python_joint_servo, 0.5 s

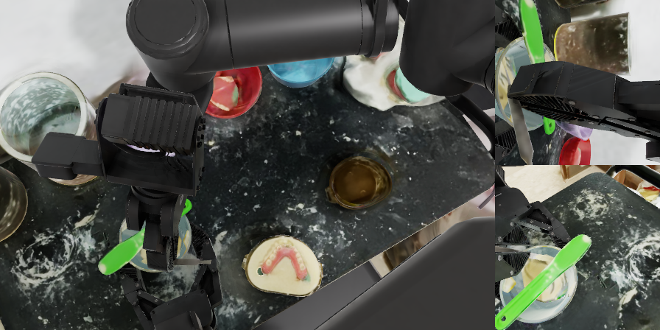R joints -69 -12 81 -79 -150 73 -56, 264 101 80, -36 29 -89, 67 -58 -46, 9. L joints 41 22 -27 -120 2 -4 26, 305 101 24, 95 -13 -28, -14 -99 0, 84. Camera 163 35 771, 22 -13 -97, -50 -86 0
right.servo_j([-1.206, -0.211, 1.413, -1.382, -2.613, 1.279, -0.975])
right.gripper.move(0.009)
left.servo_j([0.708, 0.384, -0.477, -2.092, 0.026, -0.066, 0.451])
left.gripper.move(0.084)

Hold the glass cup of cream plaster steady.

right.servo_j([-1.265, -0.461, 1.383, -1.772, -2.680, 1.119, -1.098])
right.gripper.move(0.000)
left.servo_j([0.708, 0.383, -0.480, -2.091, 0.025, -0.068, 0.451])
left.gripper.move(0.079)
